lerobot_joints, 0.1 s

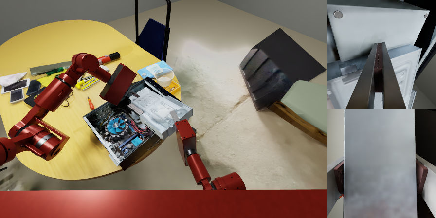R joints 84 -108 -113 -98 -29 22 94, 463 -47 124, 94 26 -22, -19 -16 -97, 48. L joints -133 -94 123 -68 -43 78 -79, 616 113 80, 17 -56 -81, 66 -54 52, 0. Torso joints 585. Base. Head 0 53. Camera 113 1 655, 60 -1 -80, 0 -100 1
{"right_j1.pos": 83.7, "right_j2.pos": -107.8, "right_j3.pos": -113.2, "right_j4.pos": -98.1, "right_j5.pos": -28.9, "right_j6.pos": 22.1, "right_j7.pos": 93.9, "right_grip.pos": 51, "left_j1.pos": -133.4, "left_j2.pos": -93.7, "left_j3.pos": 122.8, "left_j4.pos": -67.5, "left_j5.pos": -43.2, "left_j6.pos": 78.1, "left_j7.pos": -79.3, "left_grip.pos": 0, "t1.pos": 584.7, "forward.pos": 0.0, "left.pos": 0.0, "turn_left.pos": 0.0, "pan.pos": 0.0, "tilt.pos": 53.0}

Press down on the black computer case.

{"right_j1.pos": 83.6, "right_j2.pos": -107.8, "right_j3.pos": -113.4, "right_j4.pos": -98.1, "right_j5.pos": -28.7, "right_j6.pos": 21.7, "right_j7.pos": 94.5, "right_grip.pos": 75, "left_j1.pos": -133.9, "left_j2.pos": -94.0, "left_j3.pos": 122.9, "left_j4.pos": -66.7, "left_j5.pos": -45.2, "left_j6.pos": 78.8, "left_j7.pos": -78.4, "left_grip.pos": 0, "t1.pos": 584.7, "forward.pos": 0.0, "left.pos": 0.0, "turn_left.pos": 0.0, "pan.pos": 0.0, "tilt.pos": 52.9}
